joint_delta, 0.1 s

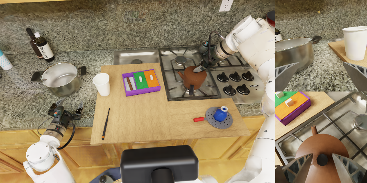R joints 17 -52 -27 -36 55 28 73, 619 -293 132, 31 40 -86, 79 -61 1, 39. L joints 97 -92 -130 -117 8 19 -54, 490 345 75, 98 -17 -12, -18 -98 -11, 84. Camera -21 27 722, 65 -1 -76, -4 -100 -3

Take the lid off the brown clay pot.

R497498500500501499498499
